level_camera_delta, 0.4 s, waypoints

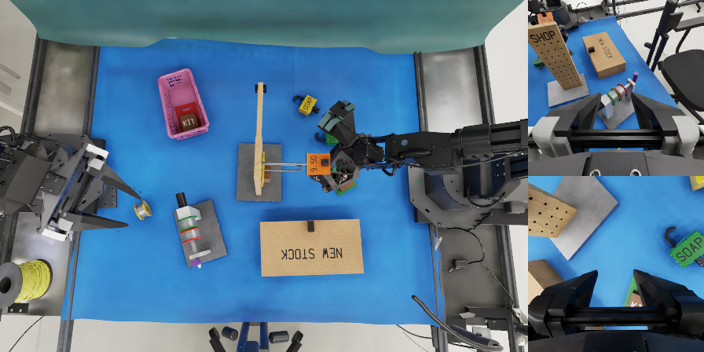R 136 711 159, -48 88 7, 66 30 69, 50. L -227 523 44, 83 44 -34, -37 -1 -93, 43. Camera 771, 1 98 19, 100 -1 0

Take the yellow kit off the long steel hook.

R472514509528479548501 L500500500500500500499
